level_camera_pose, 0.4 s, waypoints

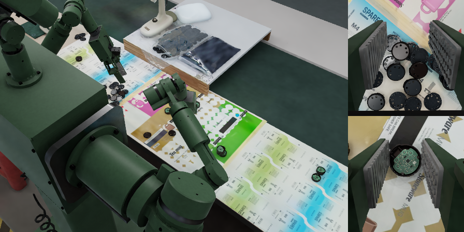R 46 995 926, 9 88 46, 98 0 -20, 28. L -206 912 1045, 34 94 0, 0 0 -100, 37. Camera 1022, 0 74 67, 100 0 0
R511749481509588546598500480028 L449728511534594500500500400037

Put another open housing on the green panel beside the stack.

R525744472509588546598500480023 L449728511534594500500500400038
